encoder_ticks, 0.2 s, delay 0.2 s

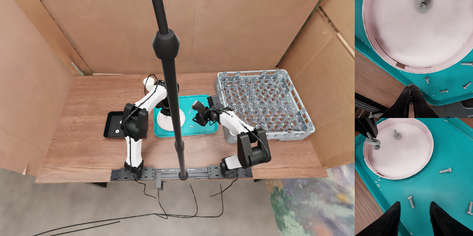R joints 15 81 46 -27 -27 -30, 300 -94 112, 33 55 -77, 80 -60 -8, 33. L joints -28 115 96 -73 14 -86, 315 39 114, -13 -21 -97, 85 -53 0, 3. Camera -187 10 989, 49 0 -87, -2 -100 -2
2216,2967,2575,1742,1739,1703,33,1725,3351,3143,1220,2207,1069,3

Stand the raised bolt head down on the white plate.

2195,3127,2781,1533,1859,1730,34,1741,3336,3029,1320,2014,1106,0
